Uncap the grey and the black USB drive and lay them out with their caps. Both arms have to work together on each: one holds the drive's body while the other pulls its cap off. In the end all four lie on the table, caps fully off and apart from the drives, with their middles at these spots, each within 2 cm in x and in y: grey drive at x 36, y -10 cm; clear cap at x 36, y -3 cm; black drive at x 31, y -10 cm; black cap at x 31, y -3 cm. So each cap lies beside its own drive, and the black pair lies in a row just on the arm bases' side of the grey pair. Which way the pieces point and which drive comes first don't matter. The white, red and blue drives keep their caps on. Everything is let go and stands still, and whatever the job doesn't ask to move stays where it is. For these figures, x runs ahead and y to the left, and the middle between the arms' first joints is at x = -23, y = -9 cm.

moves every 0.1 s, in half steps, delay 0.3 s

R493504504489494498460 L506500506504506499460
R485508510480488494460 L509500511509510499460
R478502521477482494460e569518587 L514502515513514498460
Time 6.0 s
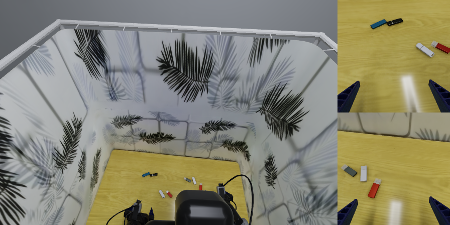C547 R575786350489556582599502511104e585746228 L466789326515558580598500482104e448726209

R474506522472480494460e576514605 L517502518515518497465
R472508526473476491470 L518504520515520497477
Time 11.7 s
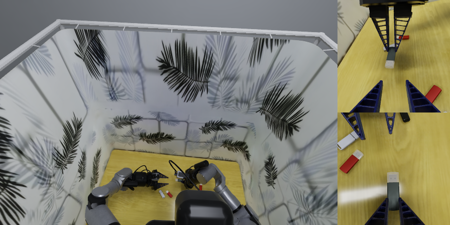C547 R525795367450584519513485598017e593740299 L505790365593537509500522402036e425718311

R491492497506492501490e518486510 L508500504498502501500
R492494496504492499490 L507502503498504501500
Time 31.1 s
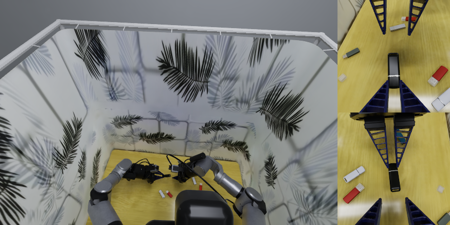C547 R510783371436576513504486599036e597724313 L497792373585552507501512401017e427715315

hold
hold
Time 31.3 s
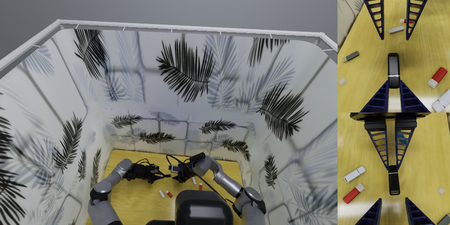C547 R510784371436576512503486599036e597724314 L498791373586551506499514401017e427715315

hold
hold
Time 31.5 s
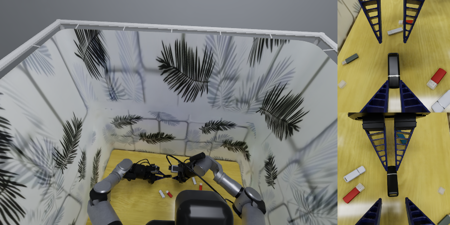C547 R510784371436576512503486599036e596724314 L498790372586550506499514401017e427714315

R487518502500498500500
R476532504501496502500
R485526503
R491518504
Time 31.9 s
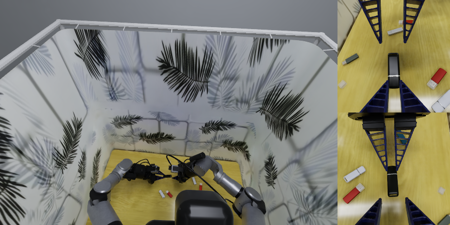C547 R509784371436576512503486599036e596724314 L498790372586550506498515401017e427714315

R485520503
R489514502500498500465
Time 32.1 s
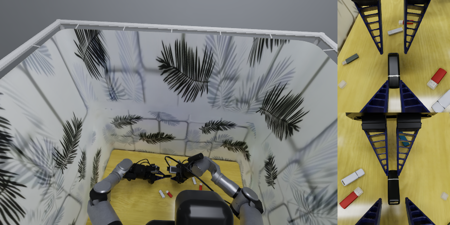C547 R506788372435575512501486599036e593726314 L498790372586550506498515401017e427714315

R499504503500498500465
R501500502500500500479
